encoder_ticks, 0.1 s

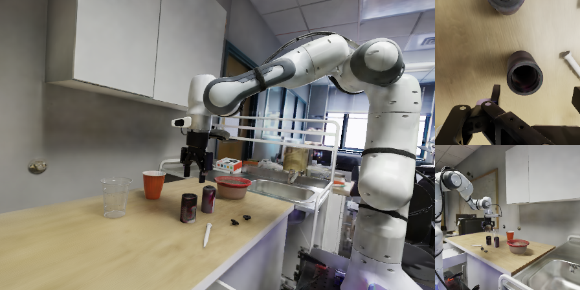R joints -9 2 29 -117 -2 120 -56, 529 181 296, 1 -1 -100, -98 22 -1, 82. Camera 85 741 464, 54 -84 -6, -83 -54 9
1945,2071,2373,719,2022,3408,1407,82

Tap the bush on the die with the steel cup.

1947,2115,2373,730,2008,3425,1445,82
